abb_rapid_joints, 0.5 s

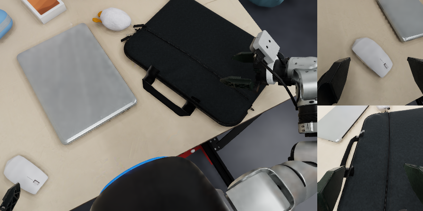R joints 2 -62 -33 12 33 36 73, 260 -314 114, 67 55 -49, 53 -82 -20, 80. L joints 6 51 38 -16 -41 62 -46, 255 275 91, 71 -42 -56, -32 -91 28, 80. Camera 50 1 695, 33 -18 -93, -48 -88 0
T_ROB_R: MoveAbsJ [1.9,-62.3,-33.1,11.5,33.0,35.7,73.4], vmax, fine, tool0;
T_ROB_R: g_MoveTo 79.8;
T_ROB_L: MoveAbsJ [5.8,50.8,37.7,-15.6,-41.3,61.7,-46.4], vmax, fine, tool0;
T_ROB_L: g_MoveTo 79.8;

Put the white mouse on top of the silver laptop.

T_ROB_L: MoveAbsJ [-7.3,29.1,43.1,-38.9,-54.6,92.7,3.0], vmax, fine, tool0;
